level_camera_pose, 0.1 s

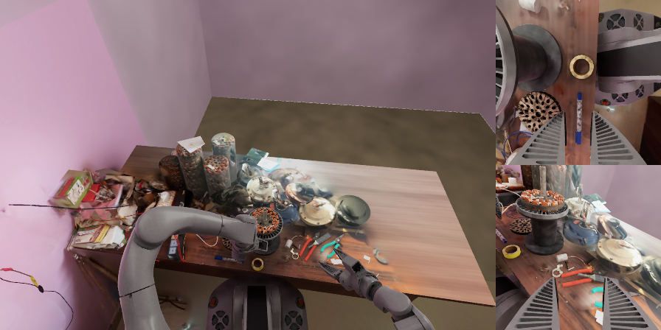R 307 1056 460, -35 59 73, 81 -19 55, 75. L -58 1110 499, -9 98 19, -14 18 -97, 40. Camera 1221, -2 73 68, 100 2 0
R577764365465559573581481555075 L486777375491598519486518403040

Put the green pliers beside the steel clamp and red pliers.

R578765368462565566571475566076 L486777375492598519486517403040
